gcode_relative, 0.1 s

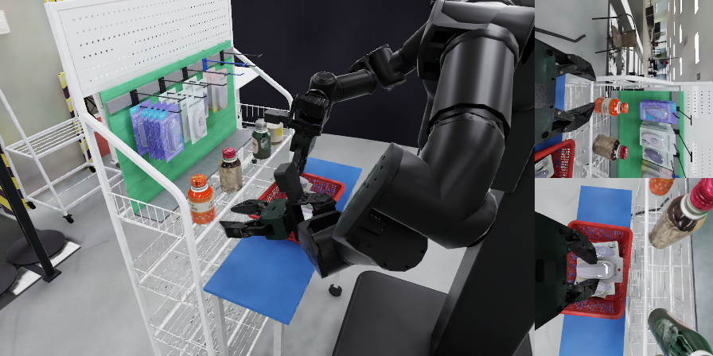R 367 -2 21, 14 9 -99, 6 -99 -9, 37. L 416 315 86, 96 0 -29, 0 -100 0, 54. Camera 50 872 618, 36 -76 -54, -91 -42 0

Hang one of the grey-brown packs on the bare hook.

T1 G91 G1 X5.6 Y-9.0 Z14.3 A1.6 B-4.1 C0.4 S22.6
T2 G91 G1 X0.0 Y0.0 Z0.0 A0.0 B0.0 C0.0 S54.7
